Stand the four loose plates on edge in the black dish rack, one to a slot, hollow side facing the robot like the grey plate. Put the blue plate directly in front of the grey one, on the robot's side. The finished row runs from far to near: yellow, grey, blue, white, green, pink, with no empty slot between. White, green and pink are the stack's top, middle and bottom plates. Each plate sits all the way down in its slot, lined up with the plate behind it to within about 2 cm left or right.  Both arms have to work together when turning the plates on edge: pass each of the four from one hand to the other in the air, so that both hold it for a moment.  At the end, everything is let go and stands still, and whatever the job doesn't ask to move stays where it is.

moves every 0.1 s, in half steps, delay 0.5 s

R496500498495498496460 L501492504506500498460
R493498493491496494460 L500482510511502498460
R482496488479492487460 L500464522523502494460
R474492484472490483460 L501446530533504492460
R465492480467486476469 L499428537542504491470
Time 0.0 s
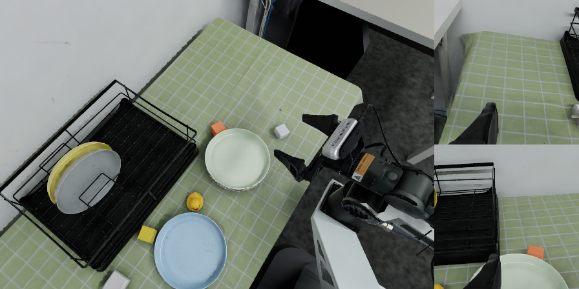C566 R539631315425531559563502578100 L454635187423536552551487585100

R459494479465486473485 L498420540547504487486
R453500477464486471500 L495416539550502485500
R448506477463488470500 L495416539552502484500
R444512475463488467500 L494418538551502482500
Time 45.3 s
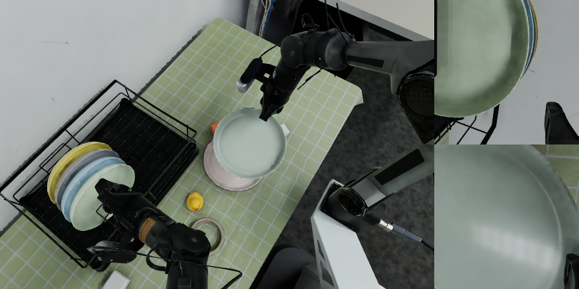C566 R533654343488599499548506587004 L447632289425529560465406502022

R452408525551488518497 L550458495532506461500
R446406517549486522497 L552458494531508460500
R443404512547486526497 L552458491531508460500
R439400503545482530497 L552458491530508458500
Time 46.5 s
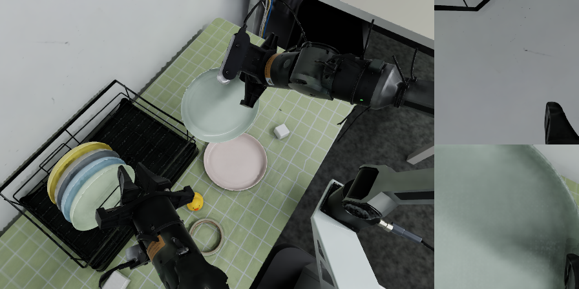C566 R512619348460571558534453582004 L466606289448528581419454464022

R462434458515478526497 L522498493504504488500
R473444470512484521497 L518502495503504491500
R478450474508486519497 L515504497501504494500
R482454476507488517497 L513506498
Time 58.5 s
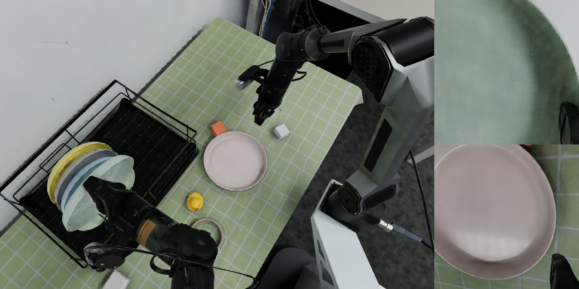C566 R532669345481595475557531576022 L445619287419515556489401510003

R489558491 L510522493
R484578487501500502500 L513524494
R486564490 L509516496
R486558490 L512518499
R486556490 L513522501
R488554489 L509530503499500496498
R489548488 L503538505498500494498
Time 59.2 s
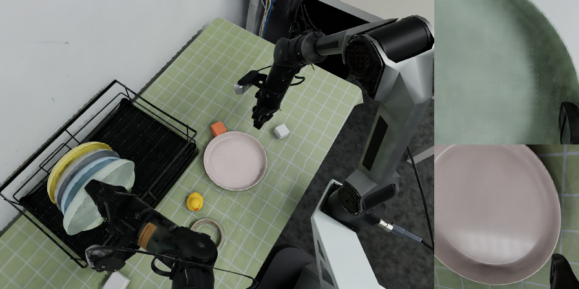C566 R532675344481595473557533575022 L445622285419516556489401512003

R493530493 L497544509499500491498
R498516497 L492548513498500489498
R499508498 L490552517498502487498
R500504500 L488550518497502485498
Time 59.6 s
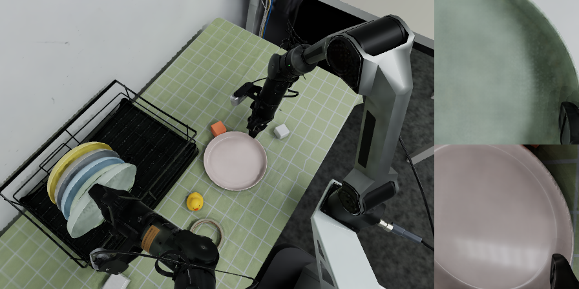C566 R529684342481594473557533575022 L446625285419516556489401513003

R502504499 L491534516499502488498
R502504499 L493526514500502490498
L493524514500500490498
L493524514500500490498
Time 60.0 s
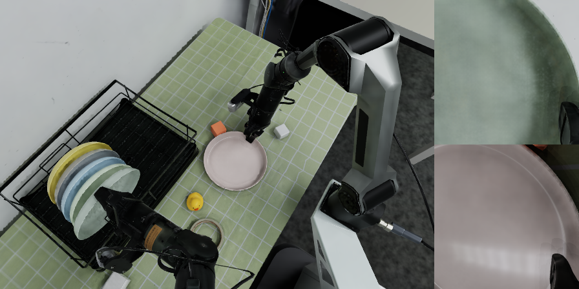C566 R528689341480594474557533575022 L445632285419520555487402516003

L495522513500500490498
R500500500500500500478 L497520509502500492498
R500500500500500500478 L496518508502500492498
R500500500500500500490 L496518508502500492498
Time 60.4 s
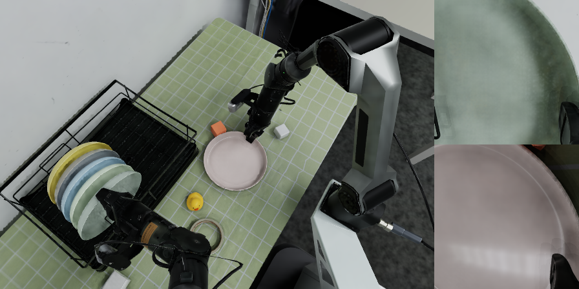C566 R528689341481595475557532575022 L443639287420525555483403519003

L495516511502500492498
L497512509502500492498
L500506507503500493498
L500504507503500493498
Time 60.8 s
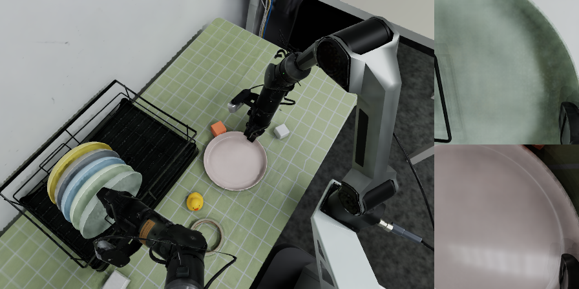C566 R528689341481595475557532576007 L442642288421527554481404520003

L501502504504500495498
L501500504504500495498
L501500504504498495498
L501500504504500495498
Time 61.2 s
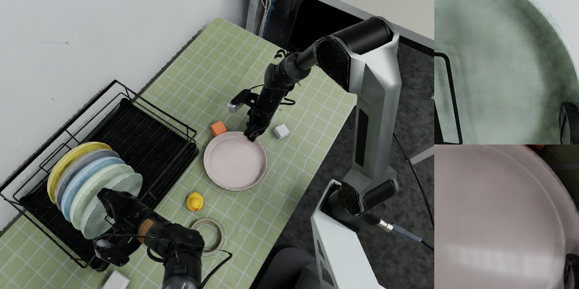C566 R528689341481595475557532576005 L441645288421529554479405521003

L501500504
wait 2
R503486498 L502500503501500497521
R506472498 L501500502501500497521
R517446493 L500500500500500500514
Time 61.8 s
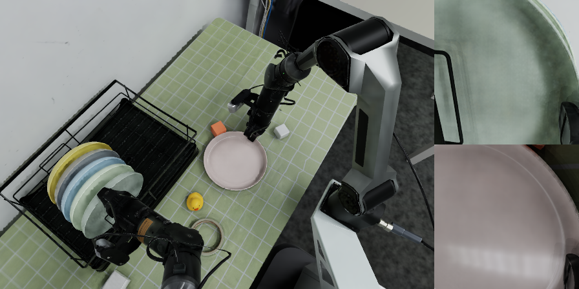C566 R528689341481595475557532576005 L441645289421530554478405521003

R523422491 L502506496
R531408489500498500496 L511500488
R533404488500496500496 L521494481
R529420490 L523490480
R519416499512492497496 L543472474504500495500
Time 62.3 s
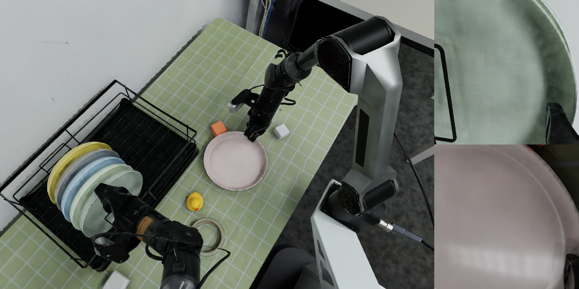C566 R529688341481595475558531575005 L441644290422530555477405519022

R511410509524486493496 L558456468510500490500
R500404517537484490496 L556448479522500483500
R493406522541482489496 L543448492529498475500
R486410526543484492496 L534452501533500470500
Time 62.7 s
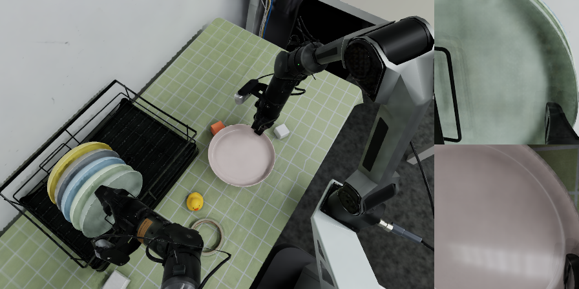C566 R532675340480595477557530577005 L442645288422531555477405520022

R482412531545486496496 L534456504534502468500
R478410535548488499496 L538458506535504466500
R473408535552490501496 L541458506534504465500
R465406538553490507496 L541458506533504463500
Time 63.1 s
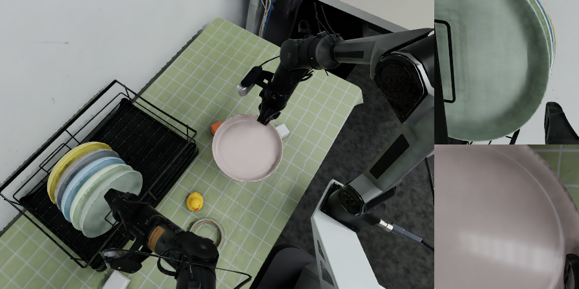C566 R533662342485598489552517584005 L450638285424531557471405513022

R460404537555490513496 L541456504533506463500
R455402533553488517496 L543454502533506463500
R452402525551488521496 L544454501531506464500
R446400517548486525496 L544452501530506463500
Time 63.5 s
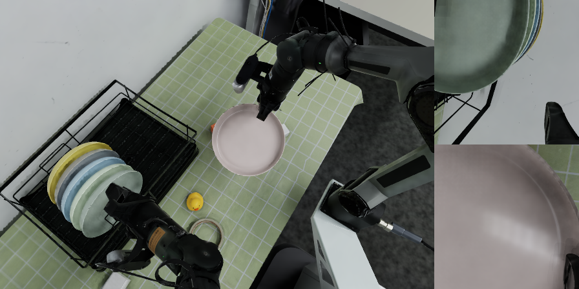C566 R531651344489599510544496590005 L454629286429532563454411493022

R443400512547486526496 L545452499530506463500
R439398503545484530496 L544452497529508461500
R437396497542482534496 L545452496529508461500
R434394484539480536496 L546450493529508461500
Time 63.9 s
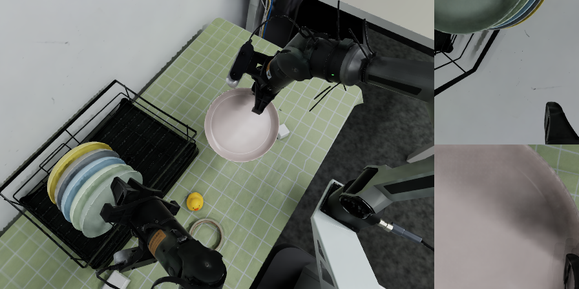C566 R525638348483592534538474589005 L459621288436532570438425478022

R431392477536476539496 L548450492529508461500
R434398467533476538496 L545456491526508463500
R438402462527474537496 L540462492521508467500
R451420468521480531496 L533474492515508475500
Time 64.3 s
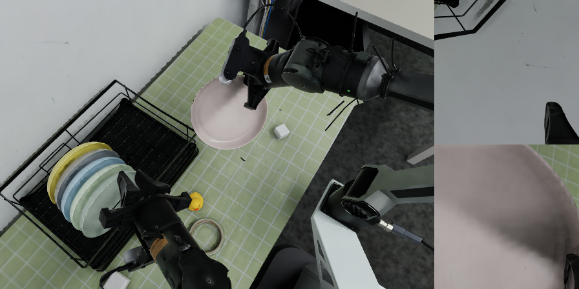C566 R517626349469580552534459584005 L464612288444531577424444467022

R455424463517478529496 L527482494509506482500
R460428459516478528496 L523490494507506486500
R463430460514478527496 L518492495505506489500
R473442470510484522496 L517496496504504492500
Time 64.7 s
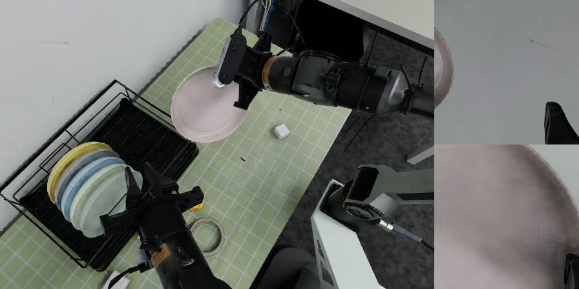C566 R507614345450564559531450581005 L470603287452528583414466462022

R478448474509488520496 L513500498
R482452474508488519496 L511502498
R483452475508488519496 L509502499
R484452477507488517496 L509502499
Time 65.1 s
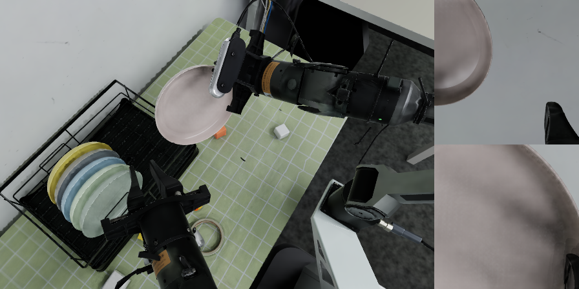C566 R500607339437553557528447580005 L473599286457527586410477462022

R487456480506490515496 L509500499
R490460485505494514496 L509500499
R492462484505494514496 L506498498
R492460484505492514496 L504500499
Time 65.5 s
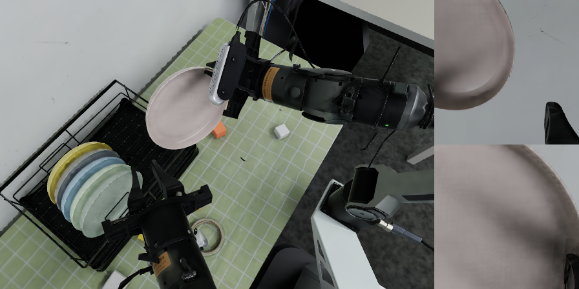C566 R497603335430547554526447580005 L473599286457527586410481461022

R490460482505492514496
R492462484506492513496
R495464489503496512496
R497466492504496509496
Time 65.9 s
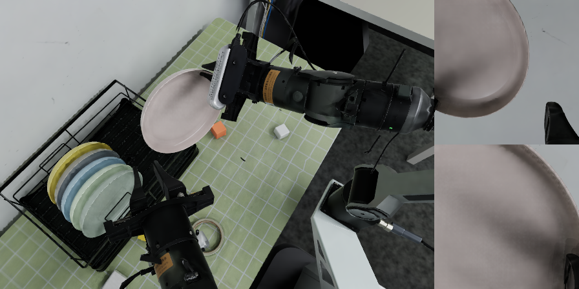C566 R495601332427544552525446581005 L474599286458527587409480462022

R498468494502498511496
R499468496502498511496
R498468497502498511496
R498470497503498508496
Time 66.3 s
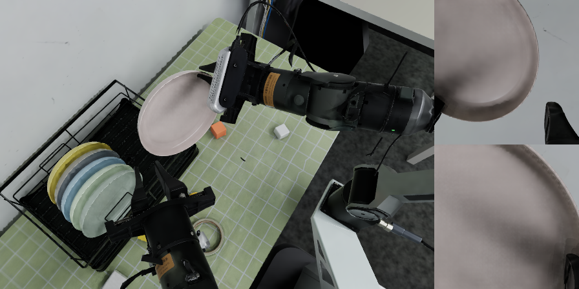C566 R494600330424542550523446581005 L475599286458526587409480463022

R498474497503498508496
R499478498502498506496
R497486499
R497492499
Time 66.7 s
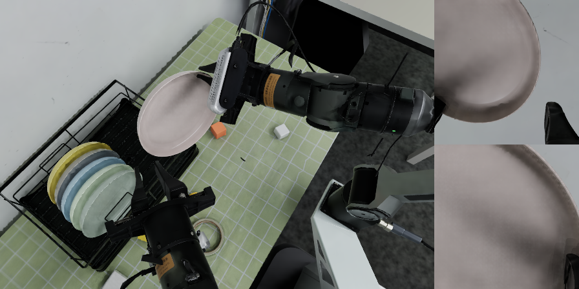C566 R494600330424541550523446581005 L475599286458526587409480463022

hold
hold
hold
L493502514
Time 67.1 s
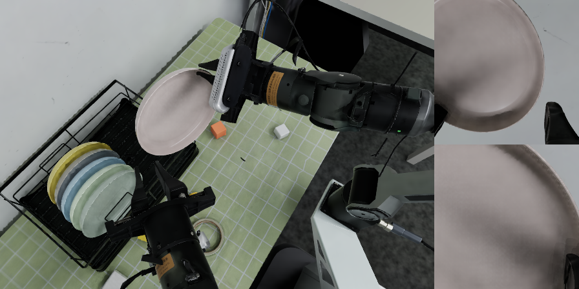C566 R494597329422539549524446581005 L475599286458526587409480463022

L487506528500502500500
L478510549
L473516560500504500500
L472518558
L474516551
L478512542
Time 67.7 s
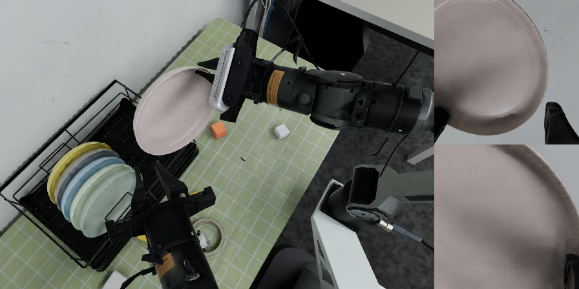C566 R493596329421538549524446581004 L475599287459526587409480463022

L479510536
L481510530
L484508523
L485508520
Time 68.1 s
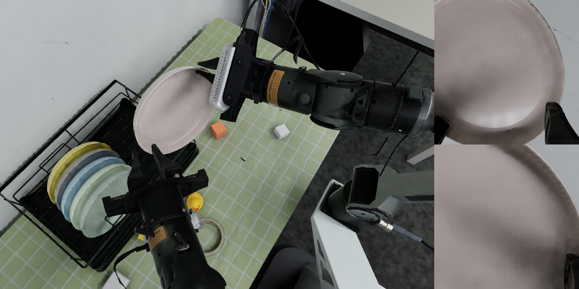C566 R493596329421538549524446581004 L472601295461526588408481466022

L485508520
L482508520
L482510520
L486508515
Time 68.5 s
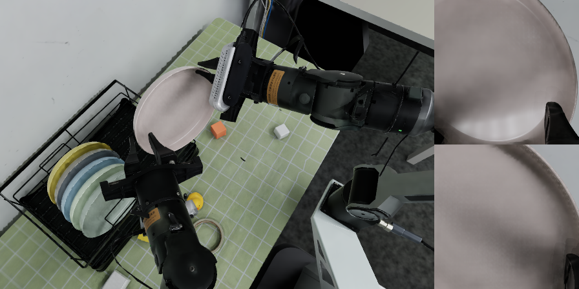C566 R493596329421538549524446581004 L471602300462526589408481466022

L487506509
L489506505
L489504505
L489504505
